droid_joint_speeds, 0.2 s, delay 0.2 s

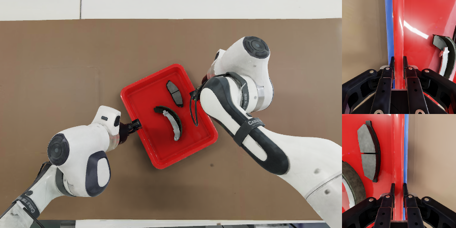R joints 14 29 8 -95 18 121 -14, 590 -97 56, -17 30 -94, 40 -85 -34, 15. L joints -20 1 -14 -140 -37 159 -23, 481 128 61, 18 -37 -91, 40 -82 41, 16. Camera 441 -4 865, 11 1 -99, -1 -100 -1

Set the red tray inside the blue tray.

[0.01, 0.08, -0.02, 0.17, -0.03, -0.20, 0.09, 0.94, 0.00, 0.00, 0.00, 0.01, 0.01, -0.01, 0.00, 0.94]
